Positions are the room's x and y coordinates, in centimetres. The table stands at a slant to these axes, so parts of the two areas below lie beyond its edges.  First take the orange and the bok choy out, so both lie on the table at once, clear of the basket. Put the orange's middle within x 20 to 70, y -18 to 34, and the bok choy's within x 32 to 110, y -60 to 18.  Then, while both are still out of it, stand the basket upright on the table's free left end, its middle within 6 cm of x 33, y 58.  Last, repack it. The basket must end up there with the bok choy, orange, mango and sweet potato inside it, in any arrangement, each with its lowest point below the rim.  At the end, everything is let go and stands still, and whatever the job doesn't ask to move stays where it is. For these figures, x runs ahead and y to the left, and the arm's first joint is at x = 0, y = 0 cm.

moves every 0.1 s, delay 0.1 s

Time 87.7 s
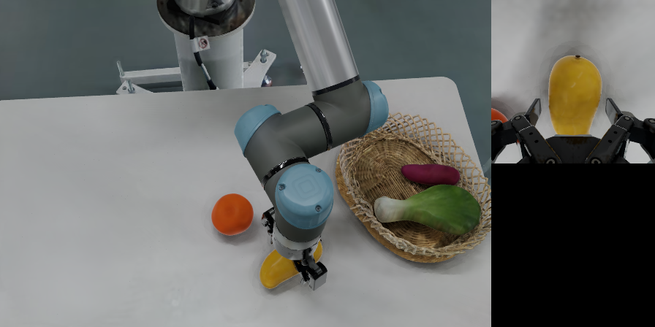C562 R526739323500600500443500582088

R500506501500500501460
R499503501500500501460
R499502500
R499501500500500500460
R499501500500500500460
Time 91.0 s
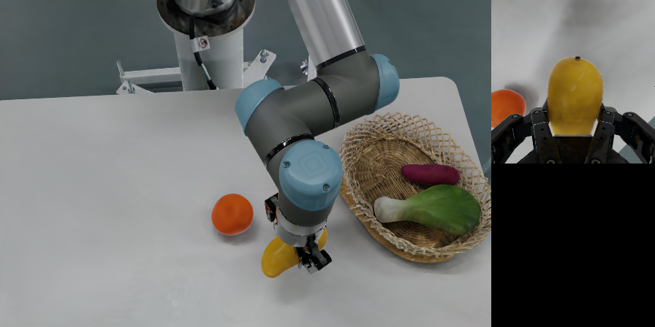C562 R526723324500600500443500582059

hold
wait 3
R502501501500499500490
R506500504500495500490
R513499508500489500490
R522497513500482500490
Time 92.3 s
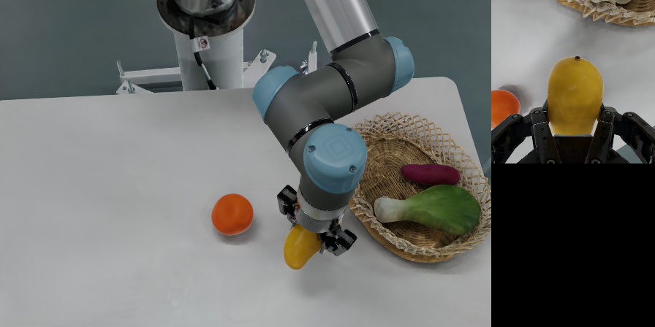C562 R535722330500600500422500562059

R553491545500447500490
R554491548500444500490
R554491550500443500490
R552491552500442500490
R550491552500443500490
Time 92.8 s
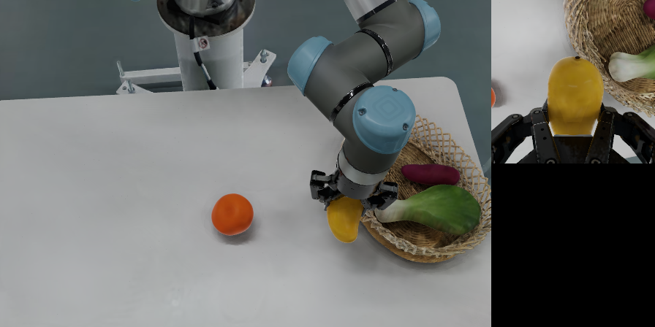C562 R550719343500600500401500512059

R546492552500445500490
R542492550500448500490
R538493547500452500490
R533494542500457500490
R527495537500463500490
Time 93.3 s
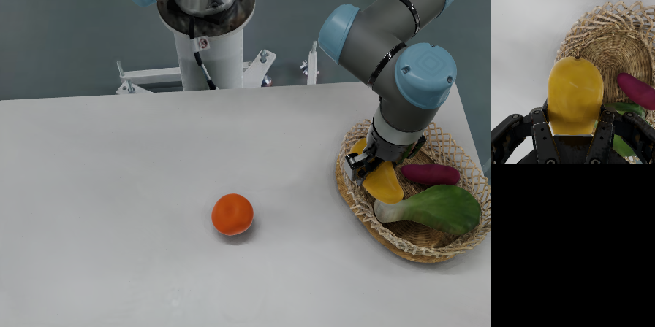C562 R564717358500600500410500457059

R522496530500470500490
R515497522500478500490
R510498514500486500490
R506499508500492500490
R503499504500496500490
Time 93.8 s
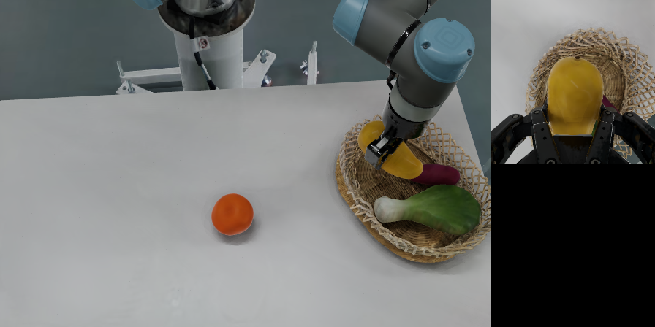C562 R570715366500600501426500433059

R502499502
hold
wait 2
R501506500
R501512500
R500518500
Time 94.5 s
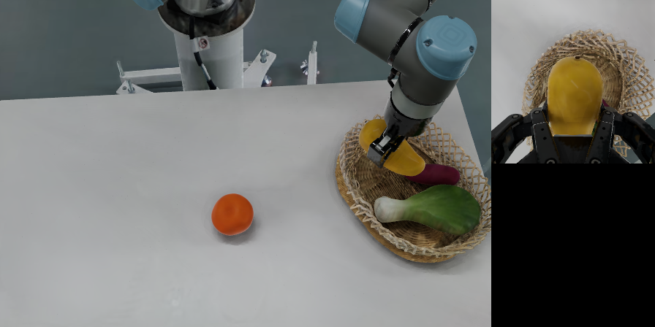C562 R570715367500600500428500431059

R500524500
R500526500
R500527500
R500527500
R500527500
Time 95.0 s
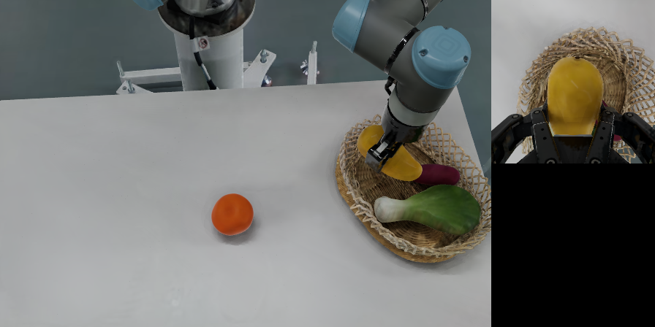C562 R571721367500600500428500431059

R500523500
R500523500
R499523500
R499525500
R499526500
